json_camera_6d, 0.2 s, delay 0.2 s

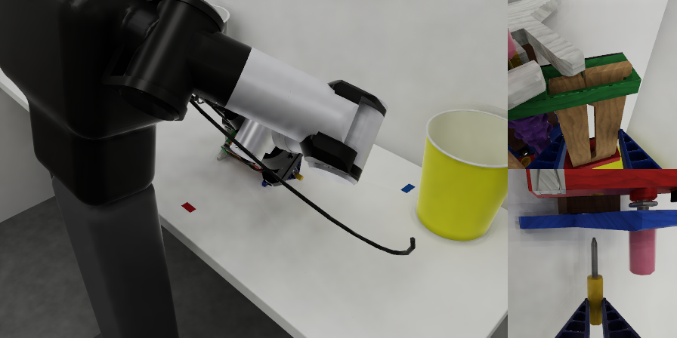R 99 11 1221, 25 30 92, 57 -82 11, 12. L 29 -117 1311, 66 44 61, 52 -85 5, 47. Camera 822, -1 -78 -62
{"right": {"position": [0.099, 0.011, 1.221], "rotation": [-0.786, -0.493, 0.372, 0.566, -0.816, 0.115], "gripper": 0.012}, "left": {"position": [0.029, -0.117, 1.311], "rotation": [-0.541, -0.280, 0.793, 0.517, -0.855, 0.050], "gripper": 0.047}}

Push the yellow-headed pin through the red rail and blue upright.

{"right": {"position": [0.096, 0.004, 1.225], "rotation": [-0.796, -0.477, 0.374, 0.549, -0.828, 0.111], "gripper": 0.000}, "left": {"position": [0.029, -0.117, 1.311], "rotation": [-0.541, -0.282, 0.793, 0.517, -0.854, 0.050], "gripper": 0.033}}
